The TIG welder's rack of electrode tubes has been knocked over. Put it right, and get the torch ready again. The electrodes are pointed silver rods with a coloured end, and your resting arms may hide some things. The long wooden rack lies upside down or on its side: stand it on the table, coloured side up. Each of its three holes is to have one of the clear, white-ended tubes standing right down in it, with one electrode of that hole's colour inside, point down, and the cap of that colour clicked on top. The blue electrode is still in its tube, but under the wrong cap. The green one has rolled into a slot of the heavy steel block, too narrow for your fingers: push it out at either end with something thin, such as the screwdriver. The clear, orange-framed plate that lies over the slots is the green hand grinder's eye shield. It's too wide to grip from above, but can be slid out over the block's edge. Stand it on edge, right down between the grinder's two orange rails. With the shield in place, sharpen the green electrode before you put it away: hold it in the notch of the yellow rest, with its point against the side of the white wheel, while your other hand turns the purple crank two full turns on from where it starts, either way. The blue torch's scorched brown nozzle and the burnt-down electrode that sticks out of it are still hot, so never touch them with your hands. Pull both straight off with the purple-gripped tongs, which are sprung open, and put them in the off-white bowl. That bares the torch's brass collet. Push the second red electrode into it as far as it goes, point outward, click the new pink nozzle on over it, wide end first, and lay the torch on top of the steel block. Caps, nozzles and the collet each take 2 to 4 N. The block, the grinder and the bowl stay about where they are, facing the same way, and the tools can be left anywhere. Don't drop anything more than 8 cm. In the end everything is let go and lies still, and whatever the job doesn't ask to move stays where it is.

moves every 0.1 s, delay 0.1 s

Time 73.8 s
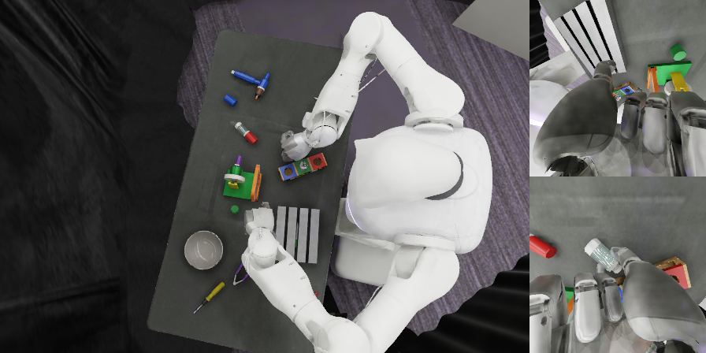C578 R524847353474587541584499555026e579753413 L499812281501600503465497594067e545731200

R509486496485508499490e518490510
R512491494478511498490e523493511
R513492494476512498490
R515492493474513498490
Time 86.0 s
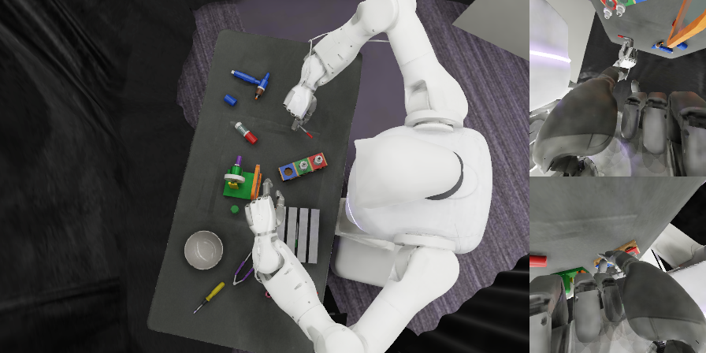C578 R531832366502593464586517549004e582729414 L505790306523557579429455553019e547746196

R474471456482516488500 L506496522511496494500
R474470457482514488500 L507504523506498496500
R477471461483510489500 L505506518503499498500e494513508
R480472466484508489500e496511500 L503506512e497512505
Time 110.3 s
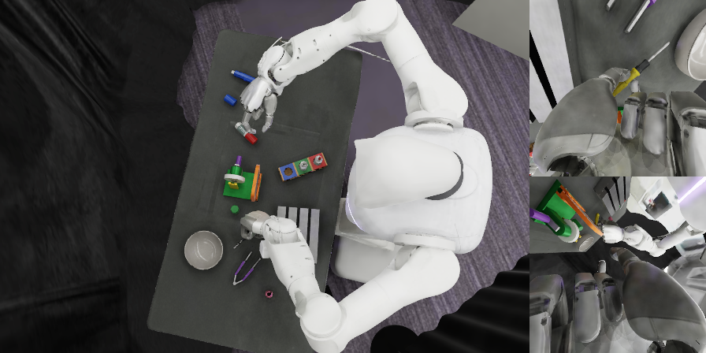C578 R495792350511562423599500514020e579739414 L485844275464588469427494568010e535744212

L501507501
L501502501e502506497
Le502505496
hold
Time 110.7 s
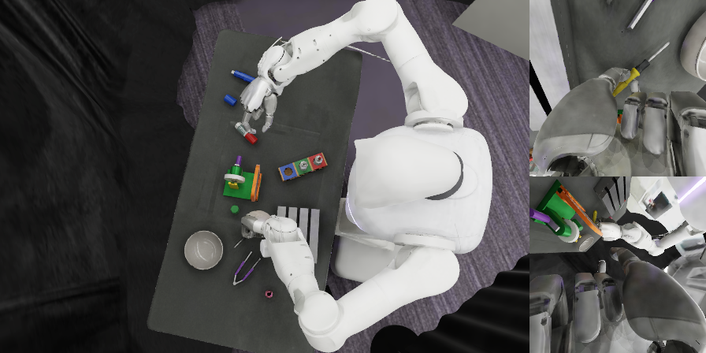C578 R495792350511562423599500514020e579739414 L485846276463588469428493569010e535747213

hold
hold
L501506499
L502512499501500499494
L502511501
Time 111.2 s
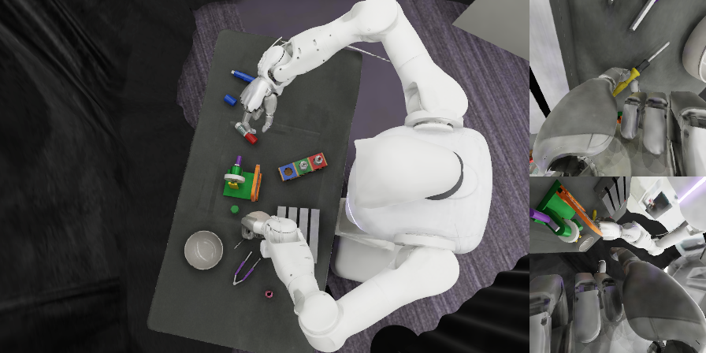C578 R495792350511562423599500514020e579739414 L485848275463588469427494568010e535748212

L501509501
L500505501
Le502505497
Le502505497
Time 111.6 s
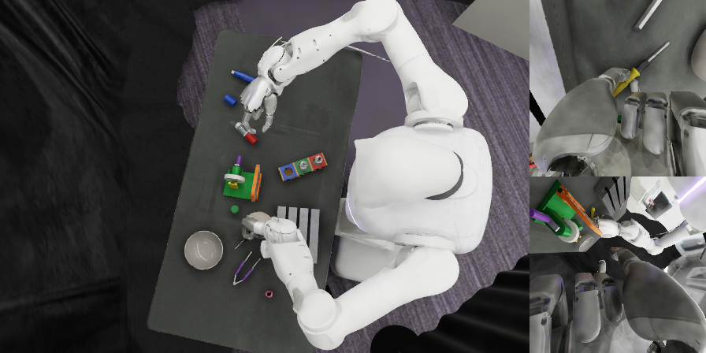C578 R495792350511562423599500514020e579739414 L485851276464588470428494569010e534750213

hold
hold
L500500500500500500522
L500500500500500500522
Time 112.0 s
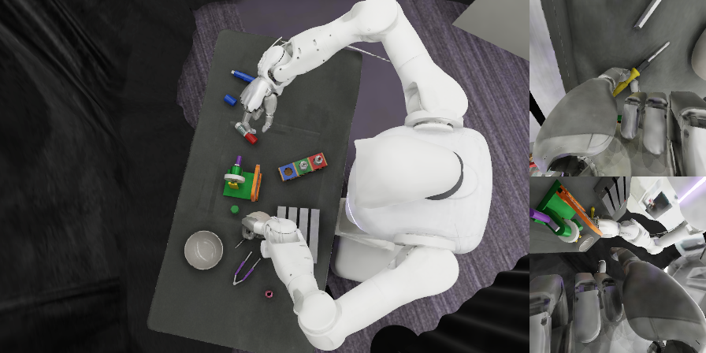C578 R495792350511562423599500514020e579739414 L485851276464588470428493569011e535751213

L500500500500500500513
hold
hold
hold
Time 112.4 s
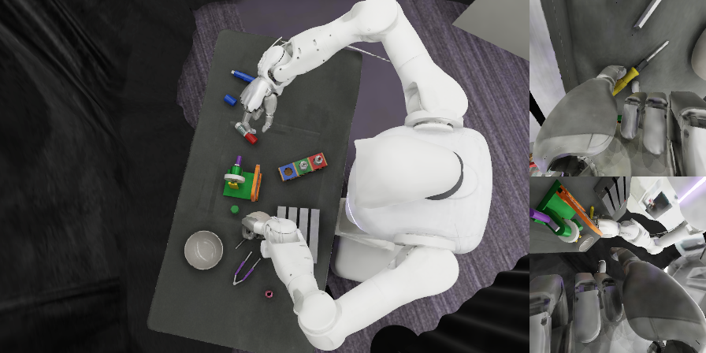C578 R495792350511562423599500514020e579739414 L486851276464588470428493569025e535751212

hold
hold
L500499500
hold
L500499500
hold
Le502504496
Le502504496
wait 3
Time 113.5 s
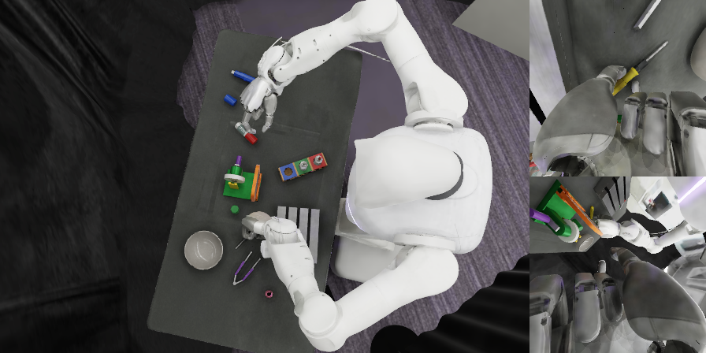C578 R495792350511562423599500514020e579739414 L485851276464588470427493569025e536751211

L500491500
L501483499
L502476497502498499500
L505472494503497498500
L516478485510492496500
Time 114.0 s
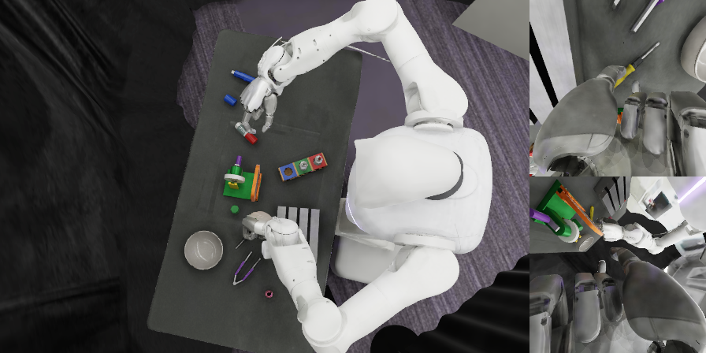C578 R495792350511562423599500514020e579739414 L487843275465589471427493568025e539748206

L526484477516487493500e536503455
L530487471519484490500e548506451
L535489468522483489500
L536489467522482489500
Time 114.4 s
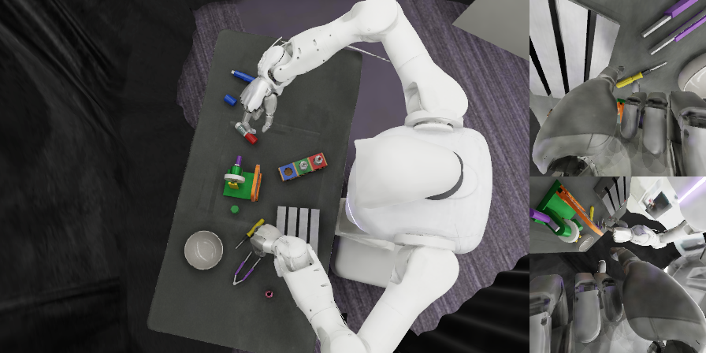C578 R495792350511562423599500514020e579739414 L499835265481598489414488550025e555748189

L535489467522482489500
L533490470521483490500
L531491471519484491500
L526493476516487492500
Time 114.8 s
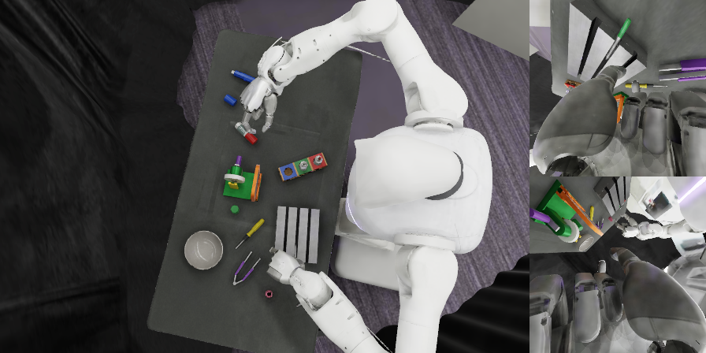C578 R495792350511562423599500514020e579739414 L514831251496598519403492522025e583750176

L522495480514489493500
L515503487509492496500
L508511491505495498500
L504512496503498499500
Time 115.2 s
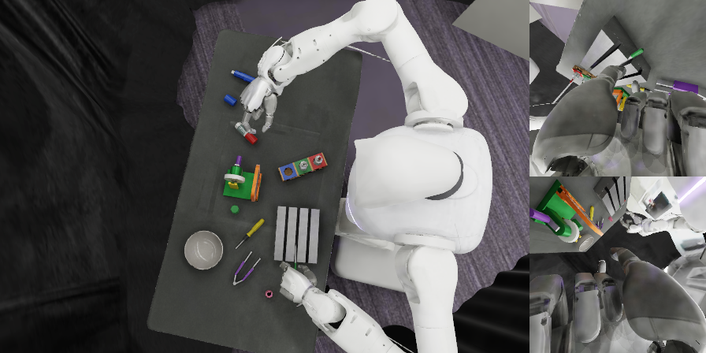C578 R495792350511562423599500514020e579739414 L522831244500594535400497507025e600751174

L501512500
L500507501
hold
hold
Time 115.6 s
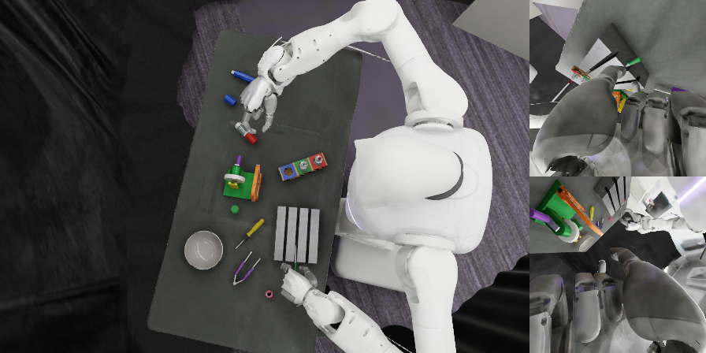C578 R495792350511562423599500514020e579739414 L522834243500593537400498506025e599751174

hold
L501507501500500500493
L501514501500500500493
L501519501
L501522502
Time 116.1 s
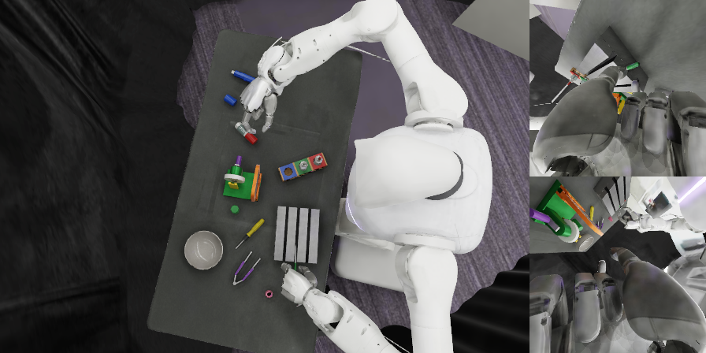C578 R495792350511562423599500514020e579739414 L523839243500593537400497506021e596751174

L500517501
L500511501
L500505501
hold
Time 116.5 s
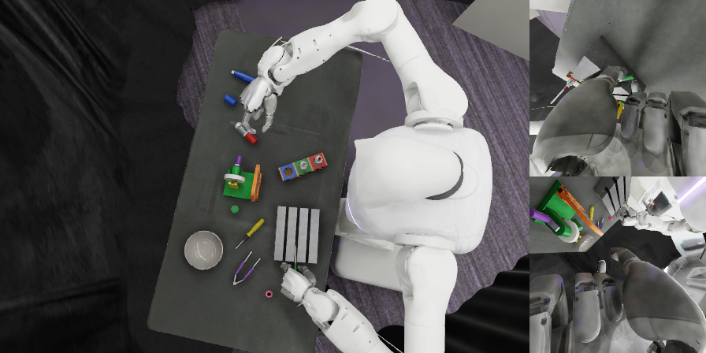C578 R495792350511562423599500514020e579739414 L523845244500593537400497506021e589751175

hold
hold
L500500500500499500495
L500500500500500500495
L500500500500500500493
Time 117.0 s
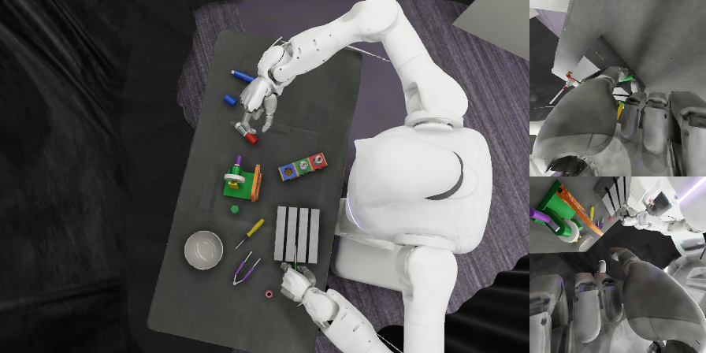C578 R495792350511562423599500514020e579739414 L523845244500593537400497506017e589751175

L500500500500500500494
L500500500500500500495
L501500500500500500495
hold
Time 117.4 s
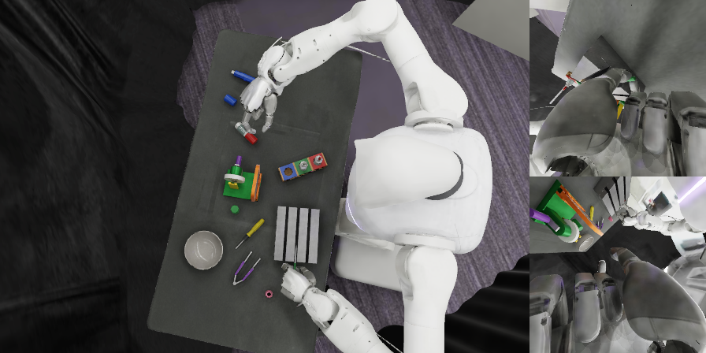C578 R495792350511562423599500514020e579739414 L523845244500593537400497506005e589751175

hold
hold
L500500500500500500506
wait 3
R496507497501502500500 L500493500
R491514495502503500500 L500485500
R485525492502506499500 L495473504
R480534489503509499500 L490465509
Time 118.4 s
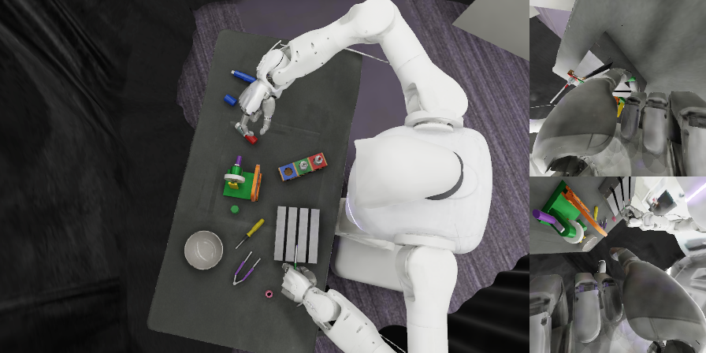C578 R492797348508564423599499510020e577741413 L523840244500593537400498506005e592751174

R477541485504511499500 L482459515500501500500
R473546484505513499500e479525483 L477456521
R476543485504511498500e480526482 L472459526
R479539486503509498500 L469463529500502501500
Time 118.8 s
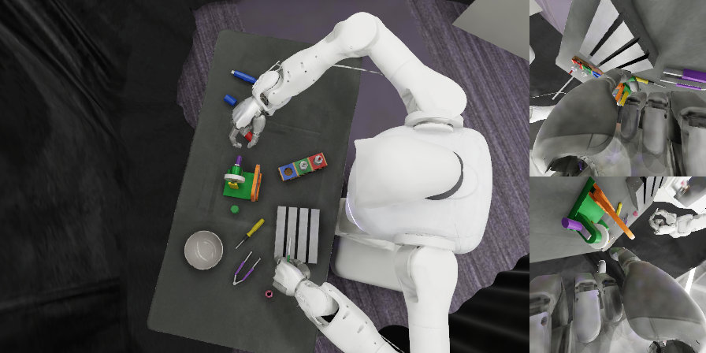C578 R481815342496569427600497492020e568749407 L514823252501593537400498507005e591751175

R485532490502507500500 L465472534
R492527493501504500500 L462480537500502500500
R496520498 L461488539
R500513499 L461495541500503501500
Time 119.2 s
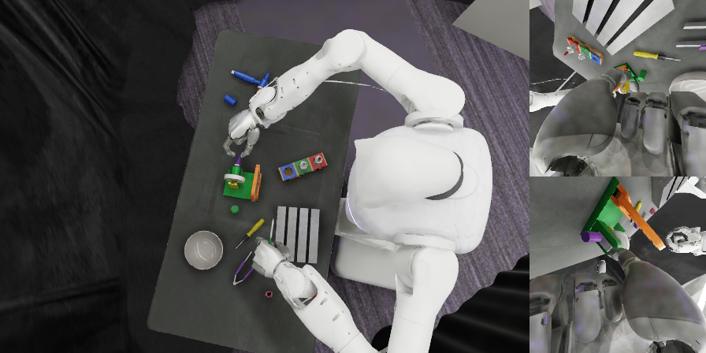C578 R476829339490571430599497483020e563757400 L498812266501593537400498509005e571747180

R500506499 L461500541500503500500
L461503541
L463507541500503500500
L465510540500503500500
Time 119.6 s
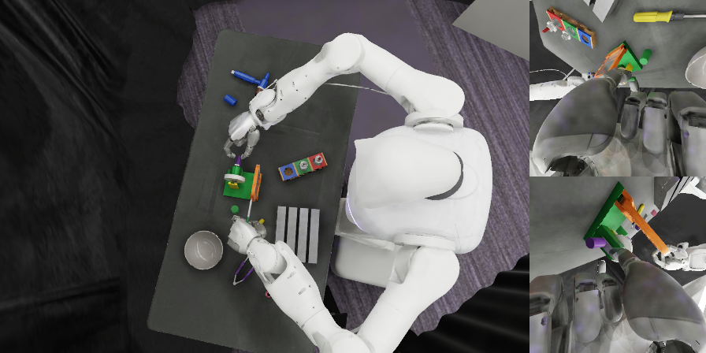C578 R476831339491571430599497483020e562758399 L480812283502593537401498511005e549744195

L470513534
L475515529500502500500
L483518520
L491519513
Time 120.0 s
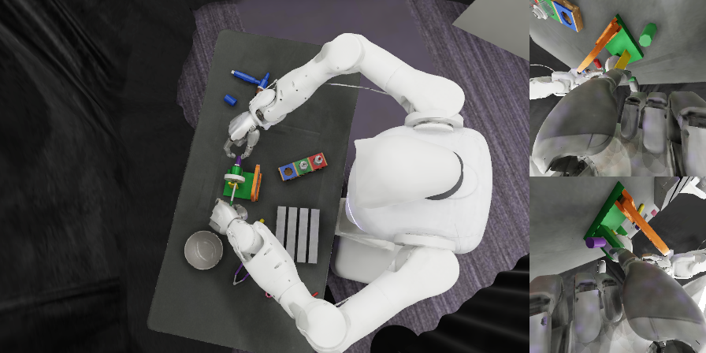C578 R476831339490571430599497483020e562758399 L468819296503593537401498514005e536746210

L496516506
L500512502
L500506501
hold
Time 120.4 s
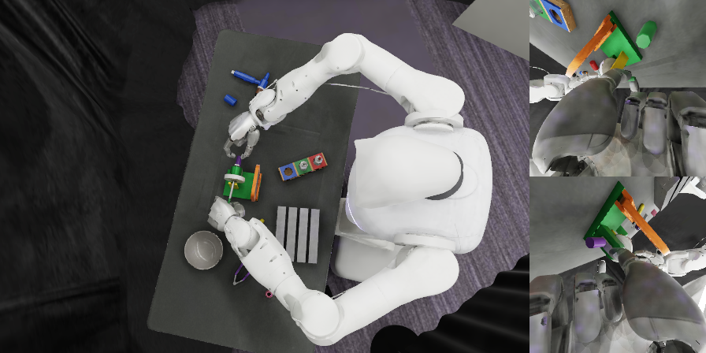C578 R476831339490571430599497483020e562758399 L466825298503593537401498514005e534749214

hold
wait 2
R501506500500500500510 L500503502500498500500
R502513500500500500510 L501507503500495500500
R502518499500499500505 L501508503500495500500
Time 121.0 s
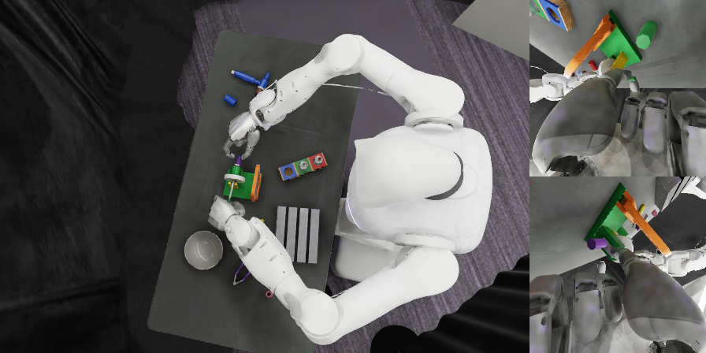C578 R476833339490571430599497483027e562760398 L466826299502593537401498512005e534750215

R502521499 L500507502
R501516499 L500506501
R500510500 L500506500
R500505500 L500505501
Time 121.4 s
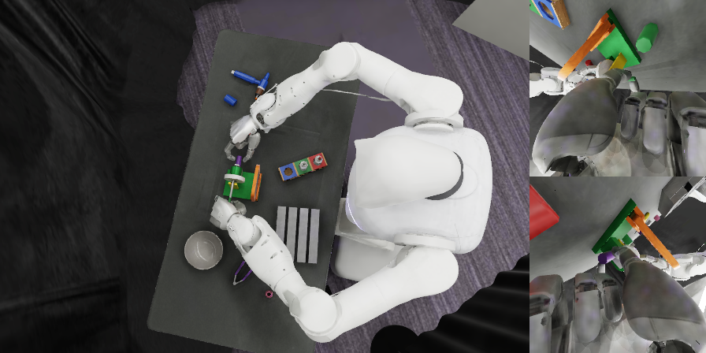C578 R476840339491571430599497484029e561764395 L466829300501593537400498509005e533752215

R501502499 L500504501
L501503502
L501501503
L501501503
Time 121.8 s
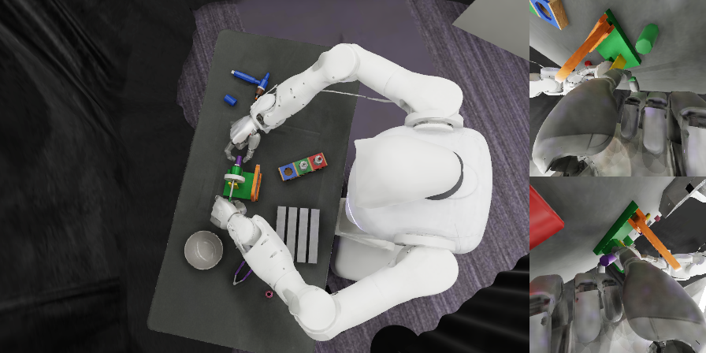C578 R476841339491571430599497484029e561765395 L466830300501593537400498509005e533753216

L501501502
hold
Re503503502
Re503503502
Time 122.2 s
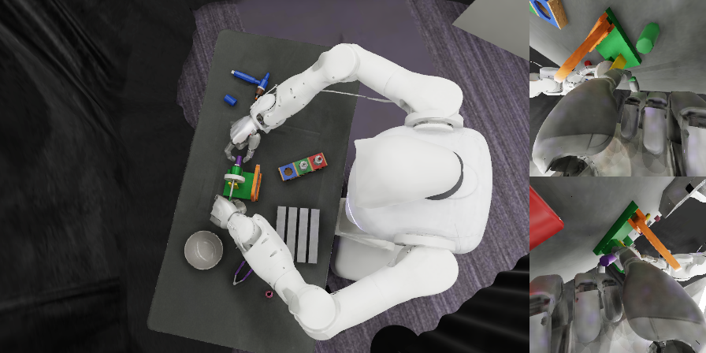C578 R476841338491571430599497484029e561765395 L466830301501593537400498508004e533753217

hold
hold
hold
R500500501500500500495
R500500500500500500495
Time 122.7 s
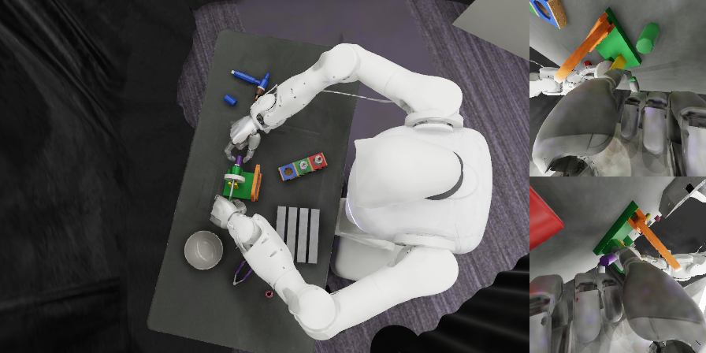C578 R476841338491571430599497484029e561765395 L466830301501593537400498508004e533753217

R500500500500500500489
R500500500500500500489
R500500500500500500490
R500500500500500500493
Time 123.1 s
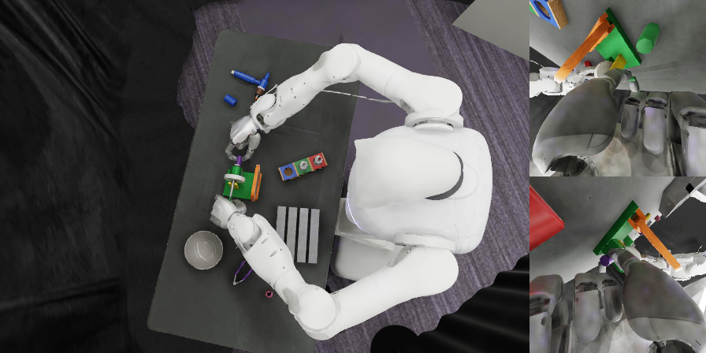C578 R476841339491571430599497484017e561765395 L466830301501593537400498508004e533753217

R500500500500500500493
R500500500500500500495
R500500500500500500505
hold
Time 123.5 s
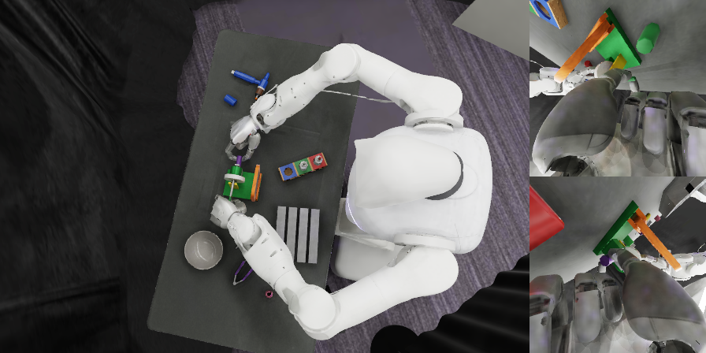C578 R476841339491571430599497484016e561765395 L466830301501593537400498508004e533753217

hold
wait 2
R498500500
R497500501 L500500501
R495499501
